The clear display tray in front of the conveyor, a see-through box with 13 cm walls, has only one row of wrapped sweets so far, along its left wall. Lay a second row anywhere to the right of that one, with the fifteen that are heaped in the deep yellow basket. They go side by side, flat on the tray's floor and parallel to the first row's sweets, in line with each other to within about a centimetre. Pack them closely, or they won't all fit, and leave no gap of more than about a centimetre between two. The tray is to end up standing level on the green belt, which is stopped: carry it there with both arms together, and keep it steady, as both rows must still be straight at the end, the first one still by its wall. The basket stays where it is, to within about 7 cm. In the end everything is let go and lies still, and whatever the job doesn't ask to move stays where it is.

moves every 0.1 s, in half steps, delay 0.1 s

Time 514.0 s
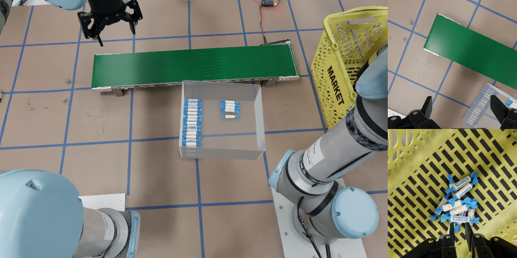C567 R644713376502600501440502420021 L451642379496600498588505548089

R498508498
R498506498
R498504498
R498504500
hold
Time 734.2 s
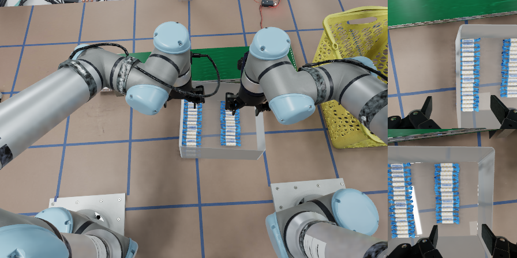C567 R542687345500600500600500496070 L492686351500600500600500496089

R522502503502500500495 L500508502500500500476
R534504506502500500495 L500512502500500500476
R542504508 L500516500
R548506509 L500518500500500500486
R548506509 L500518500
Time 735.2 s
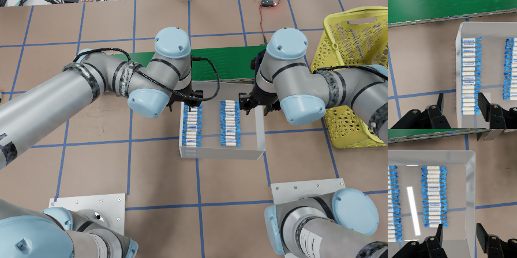C567 R552689347499600500600501496052 L492690351500600500600500496054

R538522510 L500518500
R534526508500500500482 L500520500500500498482
R528532503500500500482 L500522500500500500482
R524538501500500500482 L500526500500500500482
R522542501 L500528500
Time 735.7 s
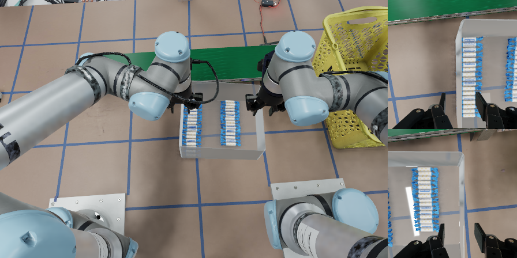C567 R557693348499600500600501496044 L492693351500600500600500496045

R518534501500500500493 L500522500500500500491
R512536501500500500490 L500522500500500500490
R508536500500500500490 L500520500500500500490
R504538500500502500490 L500520500500500500490
R502538500 L500520500
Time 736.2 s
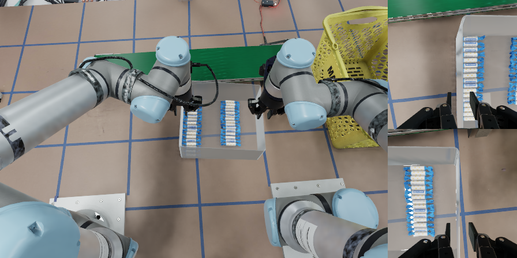C567 R560699348499600500600501496028 L492697351500600500600500496029

R502538500 L500520500
R502530500 L500516500
R502528502 L500518500
R502526502 L500520500
R500520502 L500518500
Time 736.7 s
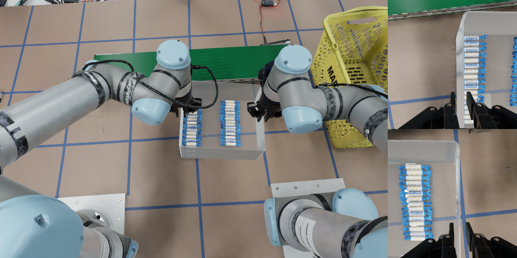C567 R560704348499600500600501496022 L492700351500600500600500496022

R500514500 L500514500
R500510500 L500508500
R500504500500500500478 L500504500500500500478
R500502500500500500478 L500500500500500500478
R500500500500500500478 L500500500500500500478
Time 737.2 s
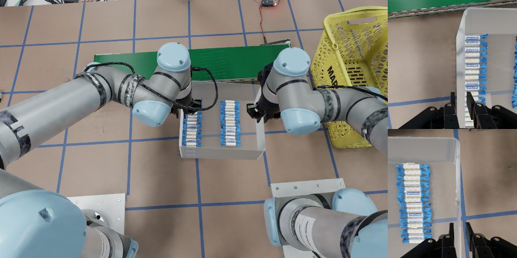C567 R560706348499600500600501496022 L492702351500600500600500496022

L500498500
R500498500500500500489 L500498500500500500488
L502496500
L502496500
R500496500 L502496500
R500492500 L502490500
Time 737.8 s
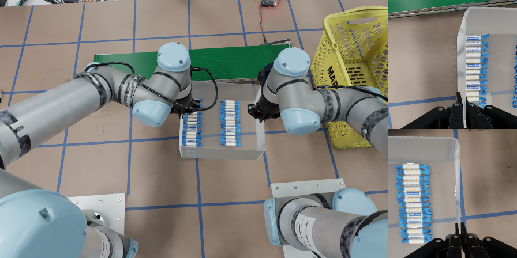C567 R560706348500600500600500496004 L491702351500600500600500496004

R500488500 L502486500
R500476502 L502474502
R500464504 L502464502
R500456504 L502456502
R498462502 L502460502
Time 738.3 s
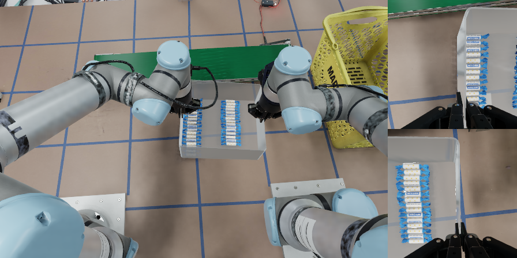C567 R560704348500600500600500496004 L491700351500600500600500496004

R498470502 L502470502
R498480502 L502480502
R498488502 L502486502
R498492502 L502492502
R498494502 L500494502
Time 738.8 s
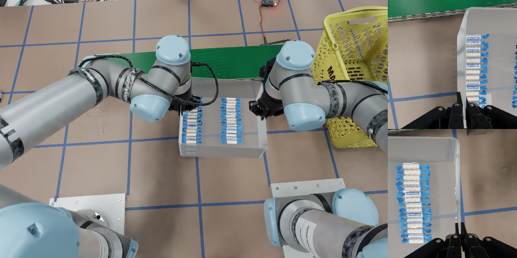C567 R560700348500600500600500496004 L491696351500600500600500496004

R498496502 L500496502
R498496502 L500496502
R498496502
R498496502
R498496502
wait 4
R500486502 L502486502
R500474502 L502474502
R500462502 L502464502
R498458502 L500460502
R498454504 L500456502
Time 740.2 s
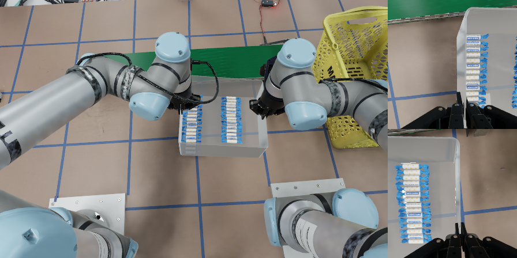C567 R560698348500600500600500495004 L492693351500600500600500496004

R498450504 L500452502
R498448504 L500450504
R498448506 L500450504
R498452504 L500456504
R497454510 L499458510
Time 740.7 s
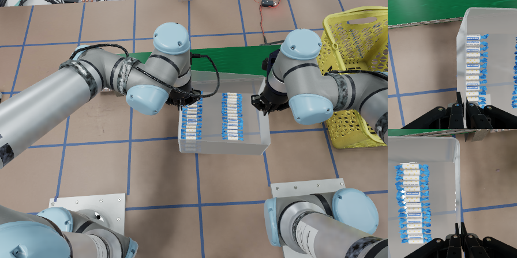C567 R560691348500600499600500496004 L492686351500600500600500496004

R497456516 L499458514
R497462526 L499466526
R496470536 L498472534
R496478534 L498480534
R496486538 L498490540
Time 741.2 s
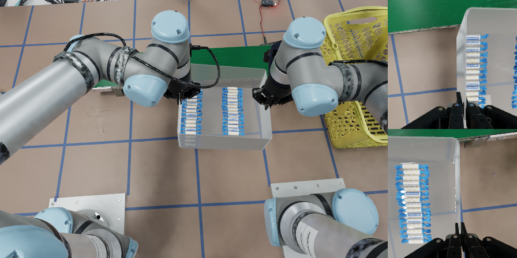C567 R560685351500600500600500495004 L491681354500600500600500496004

R496492542 L498494542
R498494546 L498498546
R497496550 L497500548
R497496552 L497500550
R495496552 L497500552
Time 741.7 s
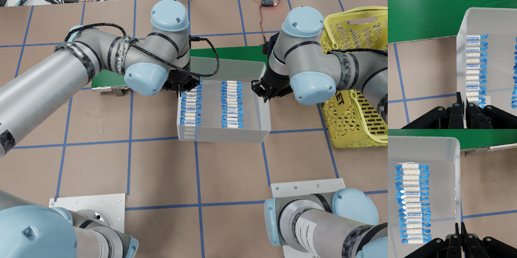C567 R560684357500600499600500496004 L491680360500600500600500496004

R495496548 L497502548
R495496548 L497502548
R495496550 L497502548
R495496550 L497502548
R497496552 L497502550
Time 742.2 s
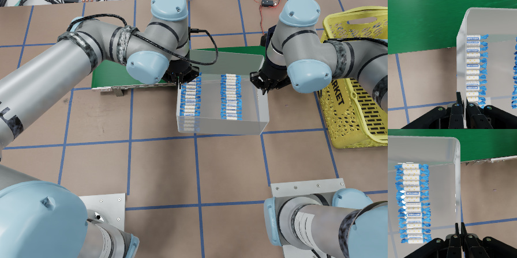C567 R559684364500600499600500495004 L490680367500600500600500496004

R497496552 L497502550
R497496554 L497502550
R495498550 L497502548
R495498550 L497502548
R495498550 L497502548
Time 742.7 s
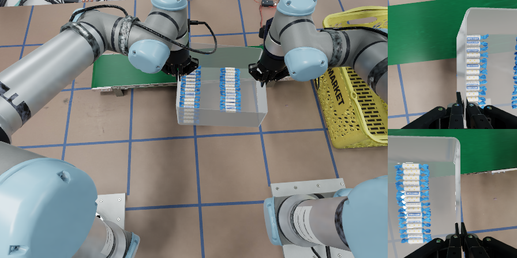C567 R559684371500600499600500496004 L490680374500600500600500496004

R495496550 L497502548
R497496552 L497500550
R497496552 L497500550
R497496554 L497502550
R495496550 L497502548
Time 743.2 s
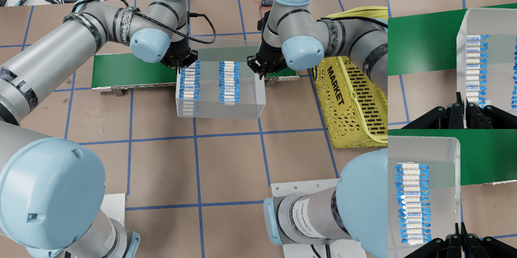C567 R558684378500600499600500496004 L490680381500600500600500496004

R495496550 L497502548
R495496550 L497502548
R495496550 L497502548
R495498552 L497502548
R497498552 L497502550
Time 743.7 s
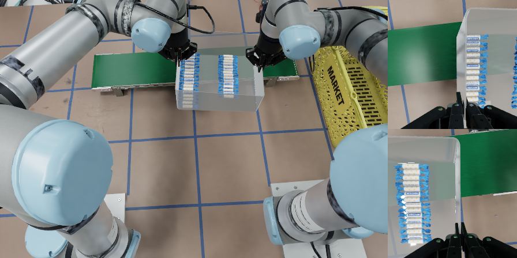C567 R558684385500600500600500496004 L489679389500600500600500496004

R497498552 L499502550
R497496548 L500502546
R497496548 L500502546
R495496548 L498502546
R495496550 L497502548
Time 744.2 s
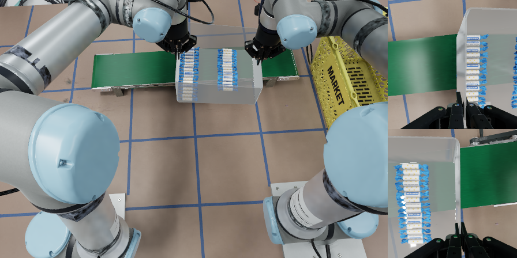C567 R557684393500600500600500495004 L489679396500600500600500496004

R495498550 L497504550
R495498552 L497504550
R495498552 L497504550
R495496548 L498502546
R495498548 L498504546
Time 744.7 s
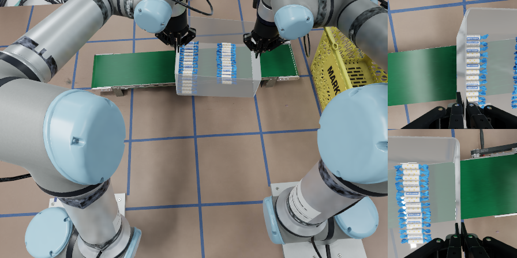C567 R557684400500600500600500495004 L488680403500600500600500496004

R495502548 L498508546
R496502542 L500508540
R498506536 L500512536
R498510532 L500516530
R499512524 L501518522
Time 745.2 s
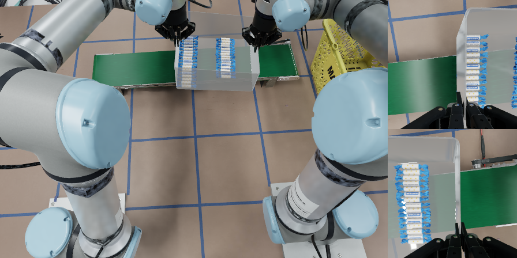C567 R556685406500600500600500495004 L488680409500600500600500496004

R497512516 L499518516
R497510512 L499516510
R498508508 L500514506
R498506506 L500512504
R498504504 L502510502
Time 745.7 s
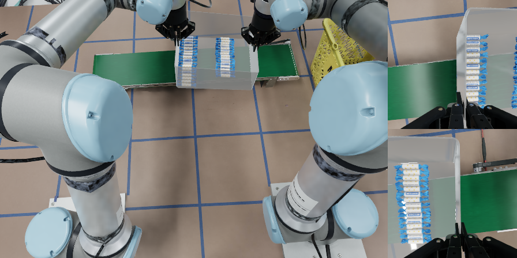C567 R556687408500600500600500495004 L488682411500600500600500496004

R498502502 L502508500
R500500502 L502506500
R500498500500500500526 L502506500498502500526
R500498500500500500526 L502504500498502500526
R498498500500500500526 L502504500498502500526
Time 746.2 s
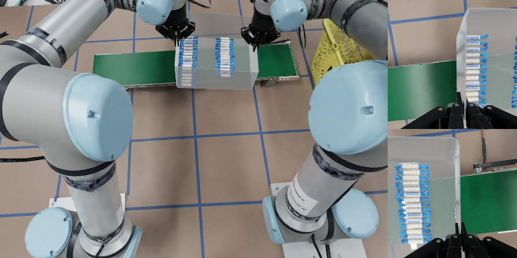C567 R556687409500600500600500495004 L488683412500600500600500496004

R498498500500500500526 L502504500500500500526
R500498500500500500517 L498504500500500500518
L498504500
R500494500 L498500500
R500490502 L498494500
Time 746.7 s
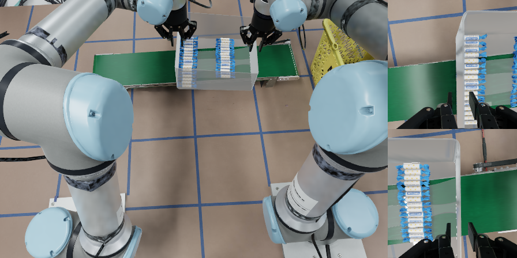C567 R556687408500600499600500495030 L488683412500600500600500496030

R500478502502500500520 L498482500500500500520
R500466502502500500520 L498470500500500500520
R500458500502500500520 L498458500500500500520
R500452500500500500520 L498448500500500500520
R500454500500500500509 L498448500500500500510
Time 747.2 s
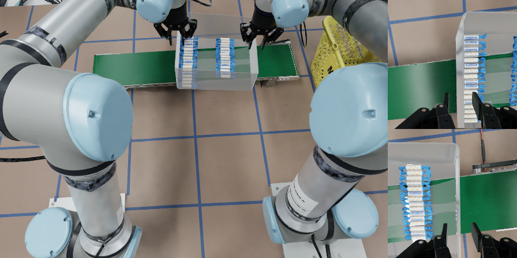C567 R556684409500600500600500495046 L488681411500600499600500495045

R500454500500500500510 L498448500502500500510
R500454500500500500510 L500446502502500500510
R500452500500500500510 L500446502502500500510
R500450500500500500510 L500444502502500500510
R500448500 L500444500
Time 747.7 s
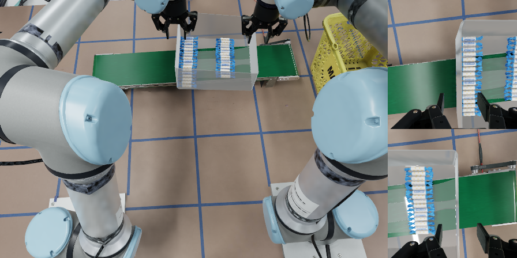C567 R556677408500600500600500495058 L488674412500600499600500495058

R500450500 L500446500
R500462500 L500456500
R500474500 L500468500
R500486502 L500478500
R500492502 L500486498
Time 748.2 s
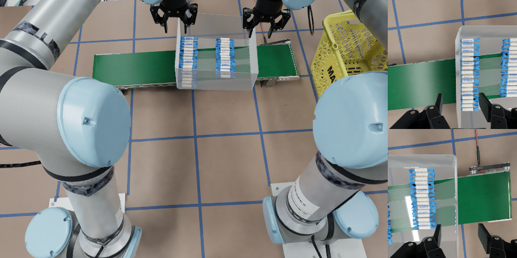C567 R556671408500600499600500495060 L488668412500600500600500495060

R500496502 L500490498
L500492498
L500496500
hold
hold
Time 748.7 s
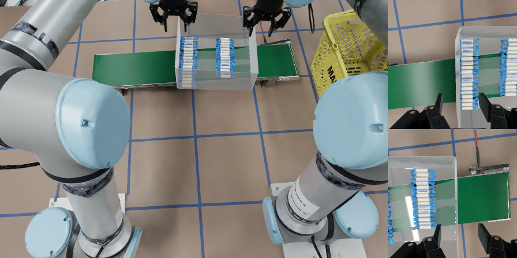C567 R556670409500600500600500495060 L488666411500600500600500495060

hold
hold
hold
hold
hold
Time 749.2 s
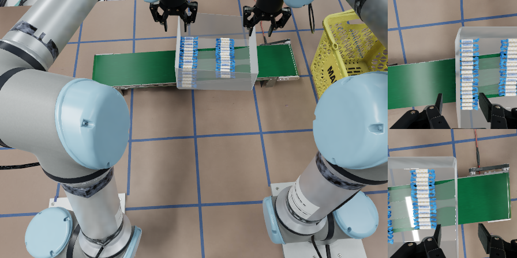C567 R556670409500600500600500495060 L488666412500600500600500495060

hold
hold
hold
hold
hold
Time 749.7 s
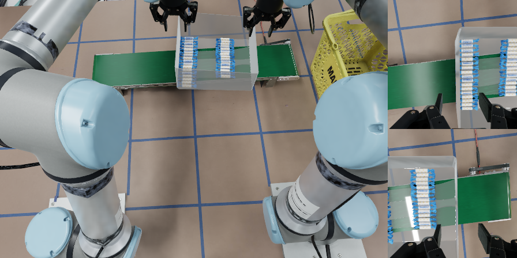C567 R556670409500600500600500495060 L488666412500600500600500495060

hold
hold
hold
hold
hold
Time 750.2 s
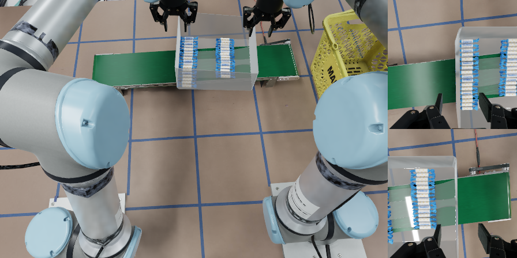C567 R556670409500600500600500495060 L488666412500600500600500495060

done
